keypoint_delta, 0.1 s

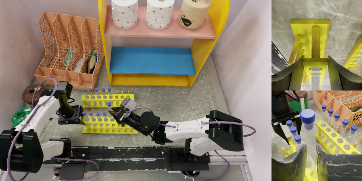R -81 734 342, -85 -4 52, 52 1 85, 13. L -238 864 345, 13 99 0, 0 0 100, 37. Camera 942, 3 85 52, 100 -4 0

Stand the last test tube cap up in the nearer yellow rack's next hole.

R502510500507505511493504488 L500500500500500481500500519
